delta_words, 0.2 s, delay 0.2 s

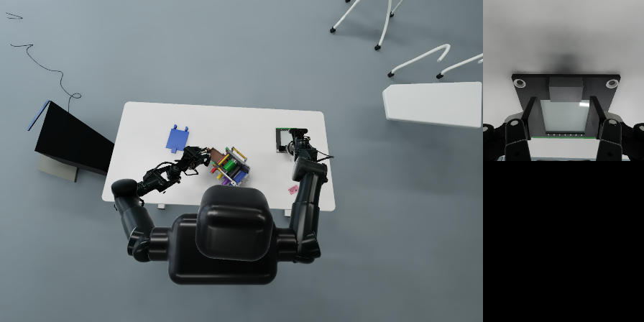R 276 1242 482, 1 94 34, -100 1 1, 56. L -172 1224 460, 44 64 63, 77 10 -63, 29. Camera 1283, 1 95 31, 100 -1 0

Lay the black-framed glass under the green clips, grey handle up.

R left 3 down 21 away 3 tipaway 0 close 40 L left 53 up 17 near 11 tipnear 2 ccw 6 open 15
